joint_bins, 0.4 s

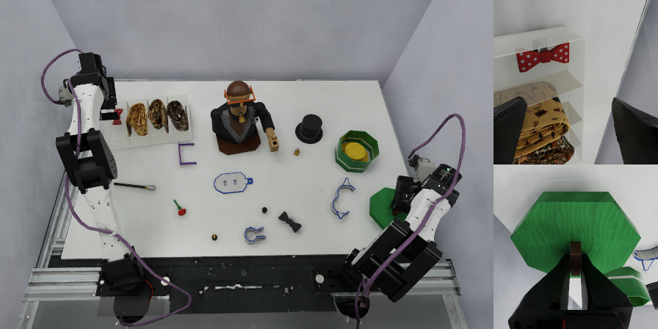R joints -46 69 44 -39 -16 -29, 198 -465 79, 49 -11 -86, 22 97 0, 12. L joints 13 134 126 -50 -13 -87, 567 443 110, 44 34 -83, 85 14 51, 85. Camera -170 17 962, 50 -3 -87, -2 -100 3

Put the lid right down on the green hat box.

150 137 145 120 139 147 0 128 128 128 128 128 128 240
